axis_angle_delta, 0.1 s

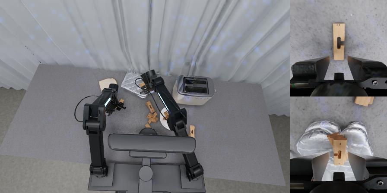R 553 5 91, 31 22 -92, -61 79 -2, 38. L 422 234 35, 1 0 -100, -47 -89 -1, 41. Camera 73 25 1054, 39 0 -92, 3 -100 1

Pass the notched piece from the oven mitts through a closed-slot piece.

right position: 0.0 0.1 -0.2; rotation: 0.95 -0.10 0.29 0.2; gripper: 3.7
left position: 0.0 0.0 0.0
